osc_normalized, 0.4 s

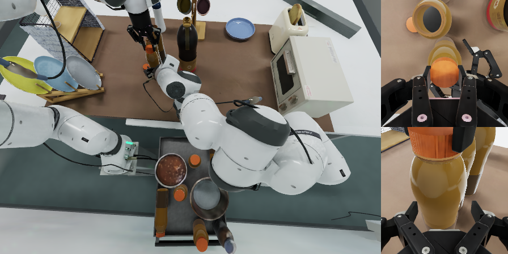R 425 219 97, 76 46 -46, 52 -85 -1, 88. L 422 223 209, -1 1 -100, -6 -100 -1, 42. Camera -119 -9 702, 32 2 -95, 7 -100 0

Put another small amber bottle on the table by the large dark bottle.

[0.000, 0.001, 0.002, 0.002, -0.001, 0.005, -0.99, 0.007, -0.003, 0.004, 0.000, 0.000, 0.000, 0.97]
